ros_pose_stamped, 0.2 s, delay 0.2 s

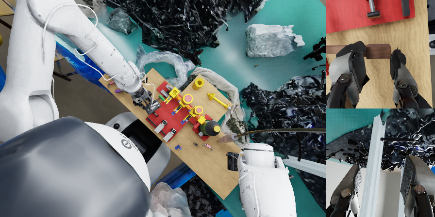R 415 -425 285, 27 -48 -83, 76 64 -12, 51. L 253 93 98, -10 -48 -87, -98 18 2, 29. Camera 241 -31 985, 6 6 -100, 69 -73 0
right_pose: {position: {x: 0.4148, y: -0.4247, z: 0.2848}, orientation: {x: 0.389, y: 0.875, z: -0.173, w: 0.230}}
right_gripper: {position: 0.0510}
left_pose: {position: {x: 0.2526, y: 0.0926, z: 0.0984}, orientation: {x: 0.623, y: -0.741, z: 0.155, w: 0.198}}
left_gripper: {position: 0.0287}

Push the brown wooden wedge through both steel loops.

right_pose: {position: {x: 0.4147, y: -0.4247, z: 0.2848}, orientation: {x: 0.389, y: 0.875, z: -0.172, w: 0.230}}
right_gripper: {position: 0.0511}
left_pose: {position: {x: 0.2551, y: 0.0785, z: 0.0908}, orientation: {x: 0.664, y: -0.702, z: 0.174, w: 0.190}}
left_gripper: {position: 0.0000}
